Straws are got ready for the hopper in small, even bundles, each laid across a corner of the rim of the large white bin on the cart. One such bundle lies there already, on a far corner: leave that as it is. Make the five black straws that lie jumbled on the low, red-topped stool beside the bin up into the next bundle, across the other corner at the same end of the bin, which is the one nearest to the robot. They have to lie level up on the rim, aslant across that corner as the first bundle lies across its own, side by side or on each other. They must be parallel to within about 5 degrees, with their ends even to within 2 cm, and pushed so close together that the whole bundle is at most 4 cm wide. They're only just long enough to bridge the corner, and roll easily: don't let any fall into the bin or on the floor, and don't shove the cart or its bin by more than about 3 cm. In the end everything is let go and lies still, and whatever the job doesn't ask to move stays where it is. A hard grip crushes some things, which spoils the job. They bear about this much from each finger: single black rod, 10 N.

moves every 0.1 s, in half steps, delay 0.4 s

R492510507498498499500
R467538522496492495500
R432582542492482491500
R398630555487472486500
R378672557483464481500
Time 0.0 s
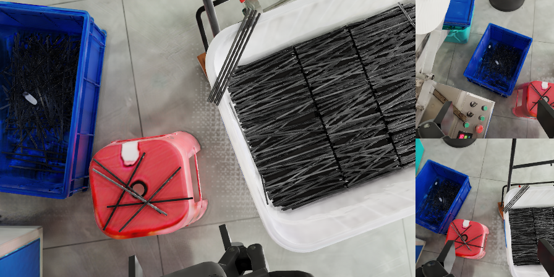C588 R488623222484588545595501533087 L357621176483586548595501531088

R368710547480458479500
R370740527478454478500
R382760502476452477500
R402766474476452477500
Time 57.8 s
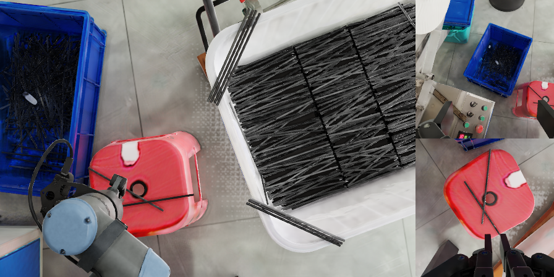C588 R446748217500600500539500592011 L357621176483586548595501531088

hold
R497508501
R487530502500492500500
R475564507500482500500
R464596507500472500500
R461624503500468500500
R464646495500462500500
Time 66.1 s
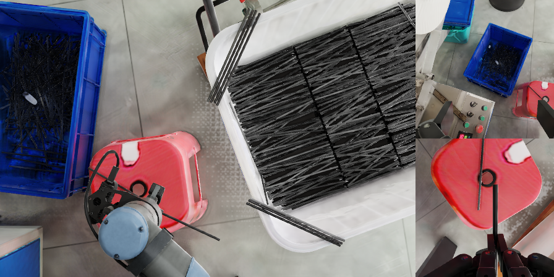C588 R463762212500600500542500591005 L357621176483586548595501531088

R517488491
R505498499
hold
hold
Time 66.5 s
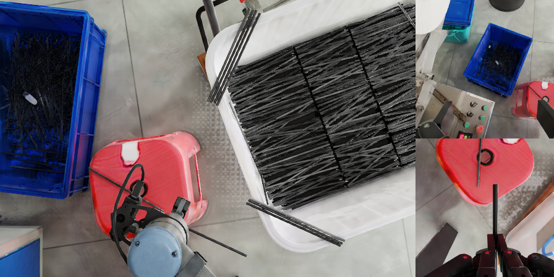C588 R476749207499600500542500591005 L357621176483586548595501531088

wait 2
R512504502
R541516512
R583532524
R622548528
R649556521
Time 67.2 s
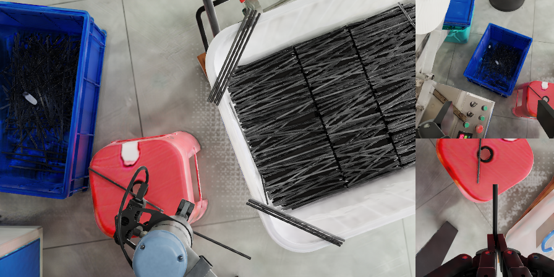C588 R477748206499600500542500591005 L357621176483586548595501531088

R663560505
R664558487
R646552475
R616542470
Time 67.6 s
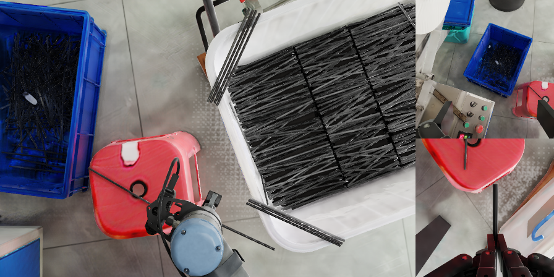C588 R493754210499600500542500591005 L357621176483586548595501531088

R573528477
R532512488
R506502497
hold
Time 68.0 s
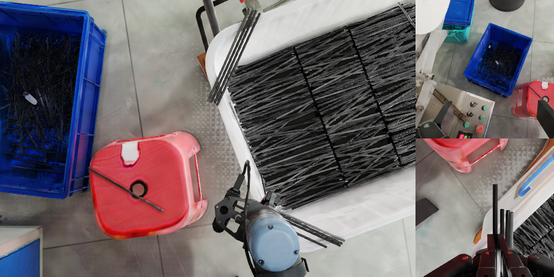C588 R521764208499600500542500591005 L357621176483586548595501531088

hold
hold
R500502500
R500504500
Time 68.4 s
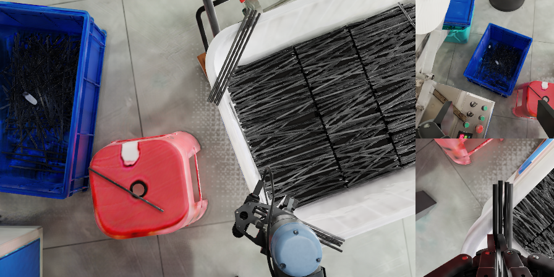C588 R528767206499600500542500591005 L357621176483586548595501531088

R500506500
R500506500
R500506500
R501506503
R501508503
R499508502
R500506500
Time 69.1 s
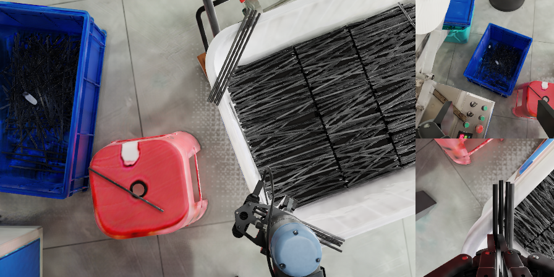C588 R528768206499600500542500591005 L357621176483586548595501531088

R500506500
R500504500
hold
hold
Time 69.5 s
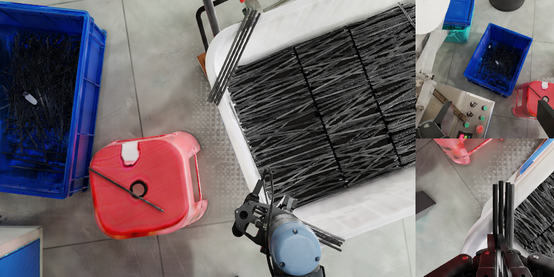C588 R528769206499600500542500591005 L357621176483586548595501531088

hold
hold
R502500501500500500514
R500500500500500500506
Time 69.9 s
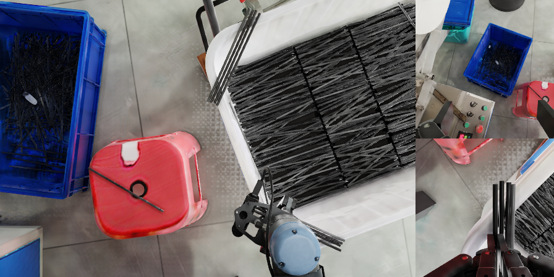C588 R528769206499600500542500591005 L357621176483586548595501531088

R501488498500500500505
R500476500500500500494
R500470500
R500482500
R501494498
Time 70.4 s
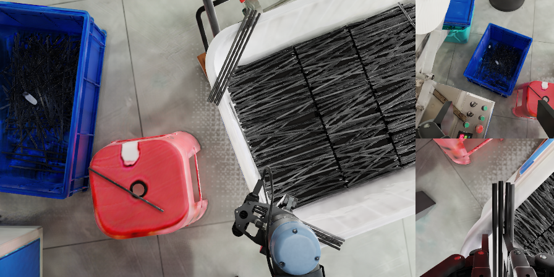C588 R528769206499600500542500591014 L357621176483586548595501531088

hold
hold
R492498507
R463494525
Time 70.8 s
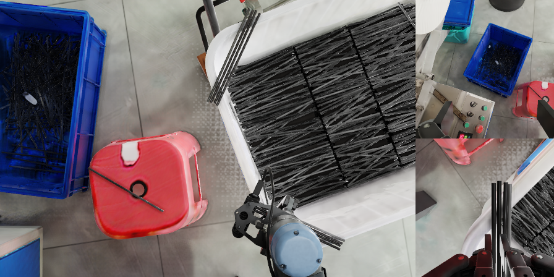C588 R528765206499600500542500591011 L357621176483586548595501531088

R418486550
R371478569
R332468573
R299458563
R280448543
R273440518
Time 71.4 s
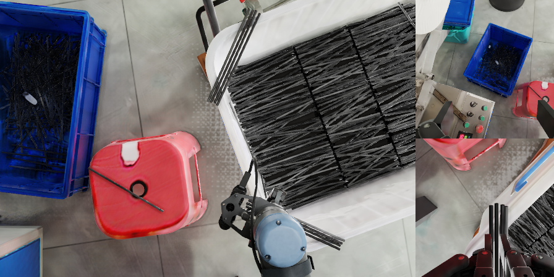C588 R519764212500600500542500591011 L357621176483586548595501531088

R287438494
R313442477
R354452470
R407468477
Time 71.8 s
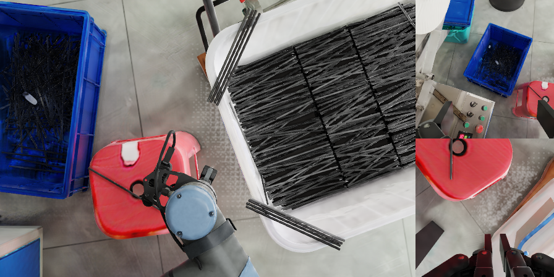C588 R482756222500600500542500591011 L357621176483586548595501531088

R458484490
R489496499
hold
hold
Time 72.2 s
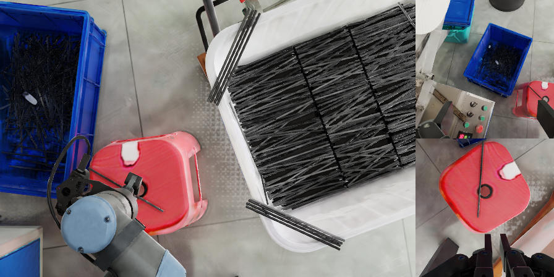C588 R450747218500600500542500591011 L357621176483586548595501531088

hold
R495506504
R482528511
R464562519500502500500
R451596525500506500500
R446626527498508499500
R449650521499508497500
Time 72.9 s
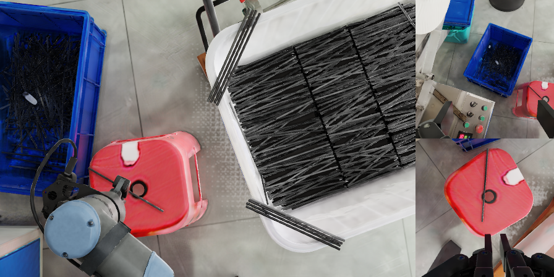C588 R447747217499600500542500591011 L357621176483586548595501531088

R454668513499506497500
R467674502500506500500
R480668495500506500500
R493648489500506500500
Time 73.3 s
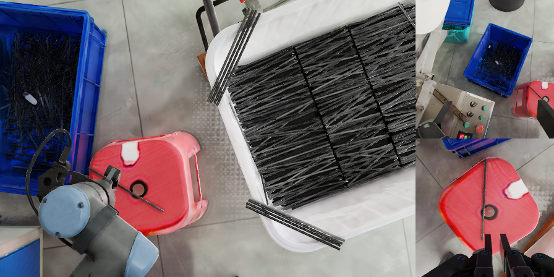C588 R438765222500600500545500589011 L357621176483586548595501531088

R499618486
R504576489500504500500
R503534495
R501508498
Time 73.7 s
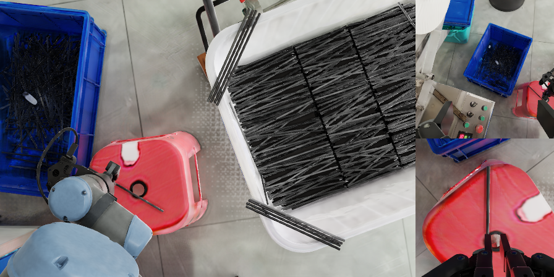C588 R432795222500600500548500588011 L357621176483586548595501531088

hold
hold
hold
R500504500
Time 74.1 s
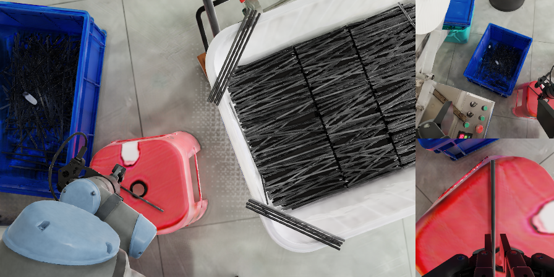C588 R432808221500600500550500587011 L357621176483586548595501531088

R498506499
R498512499
R498514499
R500516500
R500514500
R500514500
R500512500
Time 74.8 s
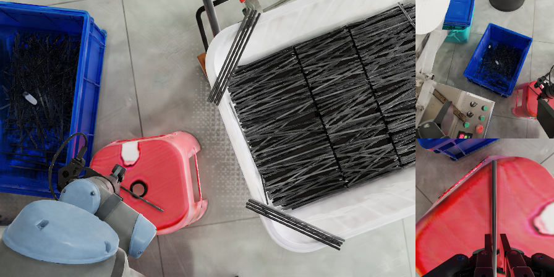C588 R432809221500600500550500586011 L357621176483586548595501531088

R500512500
R500510500
R500510500
R501508498
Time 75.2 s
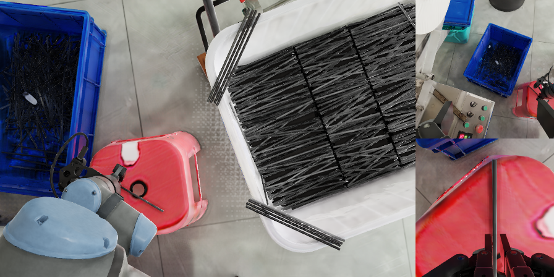C588 R432811221500600500550500586011 L357621176483586548595501531088

R501508498
R500508500
R500508500
R500506500
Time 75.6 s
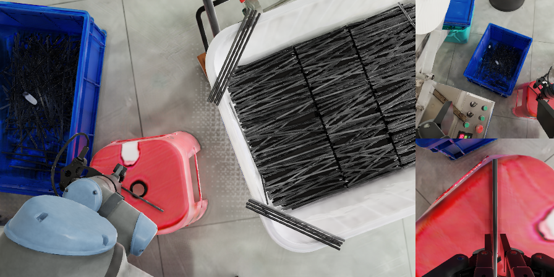C588 R432813221500600500550500586011 L357621176483586548595501531088

R500506500
R500506500
R500508500
R500508500
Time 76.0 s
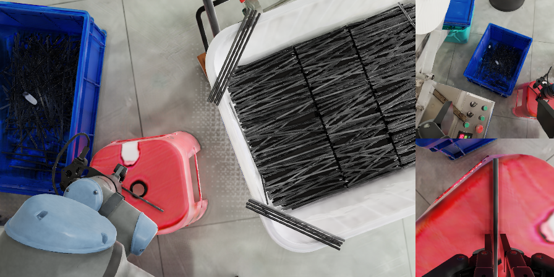C588 R432814221500600500550500586011 L357621176483586548595501531088

R500508500
R500506500
R501506498
R500504500
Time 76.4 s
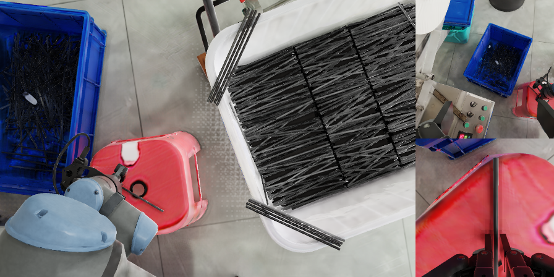C588 R432815221500600500550500586011 L357621176483586548595501531088

hold
hold
hold
hold
